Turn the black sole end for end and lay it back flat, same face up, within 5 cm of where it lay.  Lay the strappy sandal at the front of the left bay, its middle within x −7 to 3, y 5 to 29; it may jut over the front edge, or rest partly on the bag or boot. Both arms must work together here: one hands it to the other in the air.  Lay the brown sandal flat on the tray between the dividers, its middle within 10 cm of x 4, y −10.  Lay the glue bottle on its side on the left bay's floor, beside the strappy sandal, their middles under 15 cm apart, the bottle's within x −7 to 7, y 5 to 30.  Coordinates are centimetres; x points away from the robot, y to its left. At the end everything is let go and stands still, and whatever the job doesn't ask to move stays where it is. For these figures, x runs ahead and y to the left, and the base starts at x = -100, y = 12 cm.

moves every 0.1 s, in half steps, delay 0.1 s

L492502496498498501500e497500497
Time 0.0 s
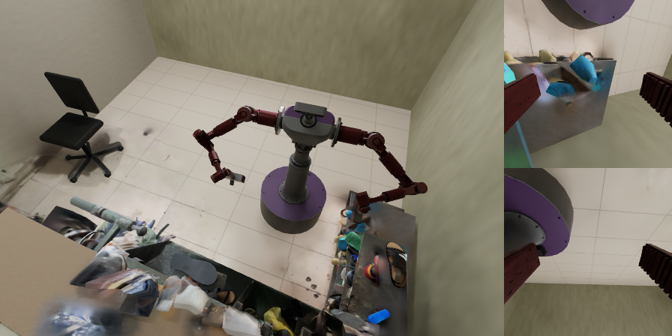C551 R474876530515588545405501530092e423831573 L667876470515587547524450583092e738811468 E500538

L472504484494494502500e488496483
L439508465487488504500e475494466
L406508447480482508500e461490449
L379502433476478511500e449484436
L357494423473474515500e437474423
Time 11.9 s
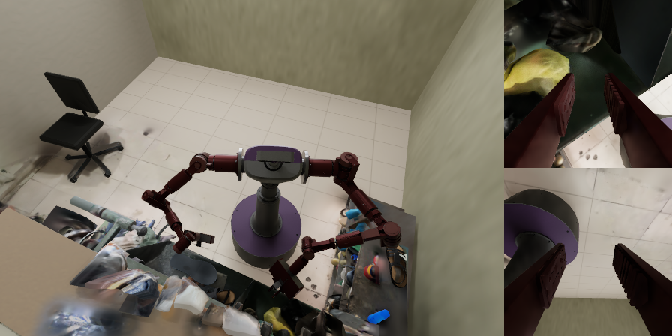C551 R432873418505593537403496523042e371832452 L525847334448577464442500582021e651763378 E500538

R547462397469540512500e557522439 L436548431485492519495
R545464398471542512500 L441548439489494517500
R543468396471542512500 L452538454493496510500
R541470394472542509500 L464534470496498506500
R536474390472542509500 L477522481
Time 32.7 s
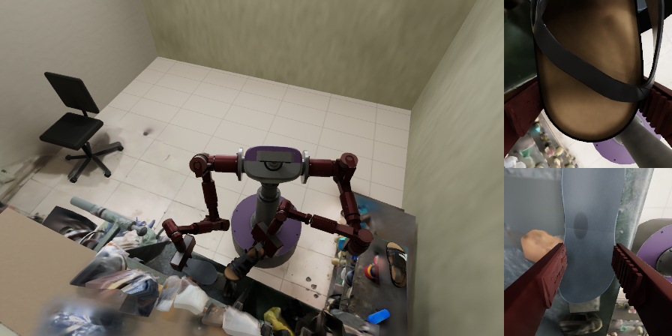C551 R416853376498600500535501593041e458841425 L513830381467592480435493576069e625770374 E500538

R488548499504506496500 L597460479515460511490
R496534500 L576504466510460509490
R500522502e493512516 L556540457504458506490
R500510500e489510511 L524578457496466500490
R498502500 L500602456490474494490e474562501
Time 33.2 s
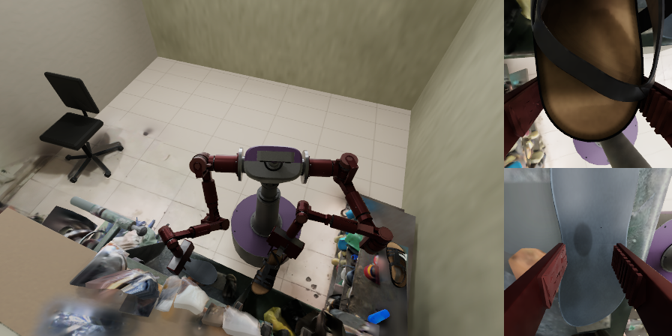C551 R413863375501600502541498591041e458843427 L532829372468591474413483546069e644774376 E500538

L480616463486482491490e446566499
L469620469485488489490
L465614478485492489490
L465608484487494489490
L469590489492496492490
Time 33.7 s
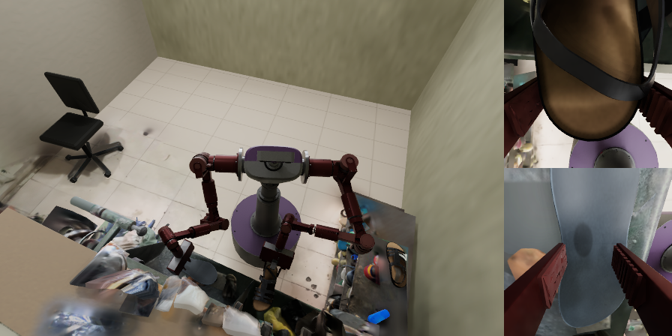C551 R413863375501600502540497591041e457843428 L527858363481589459406496534069e631787377 E500538

L476574493494498494490
L486554497
L492538498
L496526500
Re492506504 L498518500e500520506
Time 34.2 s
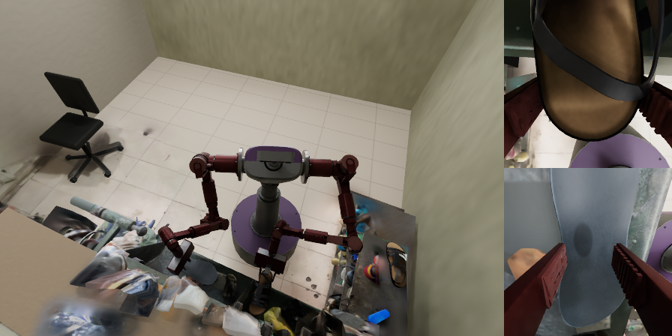C551 R413863375501600502540497591041e457843428 L522874362485588456406500533069e623795378 E500538

Re490506504 L500510500
L500506502
hold
hold
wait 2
R500500500500500500540 L500500500500500500520
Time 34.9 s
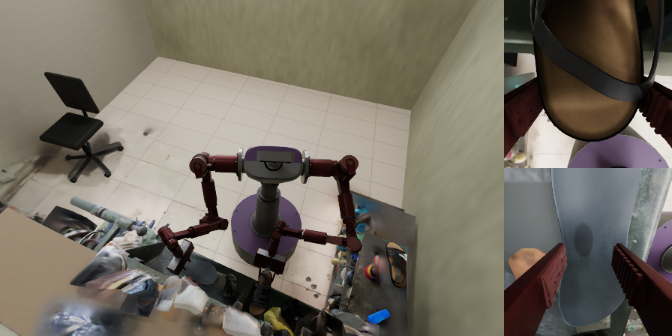C551 R413863375501600502540498592041e456844428 L522876362484588456405500533069e623797379 E500538

R500500500500500500540 L500500500500500500520
R500500500500500500531 L500498500500500500510
R500500500500500500511 L500494502
R500500500 L504478510
R500502502 L509464516502504500500
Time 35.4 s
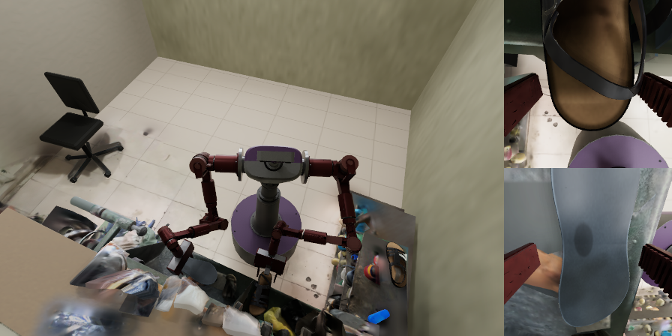C551 R413863375501600502540498592092e456844428 L522875362485588456405500533088e623796379 E500538

R500510504 L523442517506512498500
R500518506 L535424516510516496500
R500526508498502500500 L556414505514520491500
R500532508 L574414494515526487500
R502530506 L589420480513526487500e586448504
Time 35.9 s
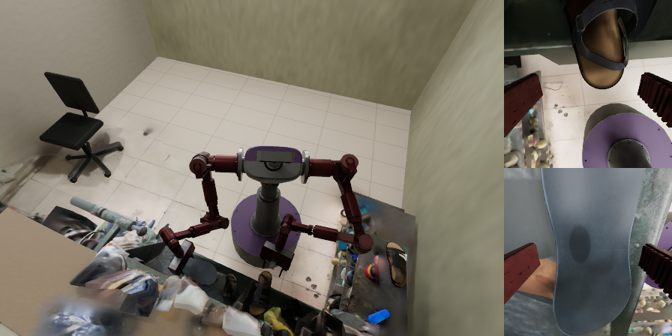C551 R413867376501600502540498591092e457845431 L531858366483593466412501547088e634786377 E500538

R502526502e491514520 L599428471511524485500e589456512
R502518504e489514521 L606440467509522486500
R500512510498500502500 L608446463507520488500
R505508512496500502500 L612452460508520490500
R507508514494500502500 L614458458506520490500
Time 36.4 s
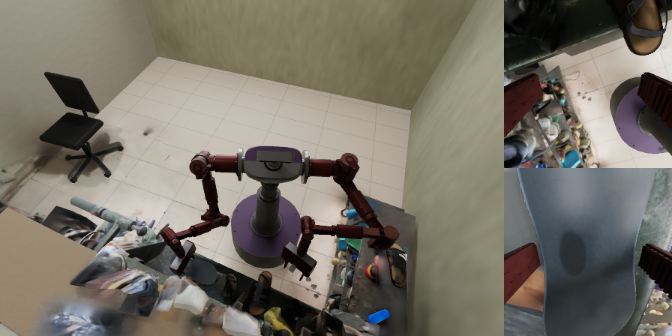C551 R414872377500600500541500591092e457848437 L558841358489597478426507567088e656774380 E500538

R504508508490500504500 L616462458504518490500
R502508506488500507500e500518544 L616466456504516490500
R502506506490500504500e490518541 L616470454506516490500
R500506504492500502500 L616472452506518490500
R500504502 L614472448504518492500
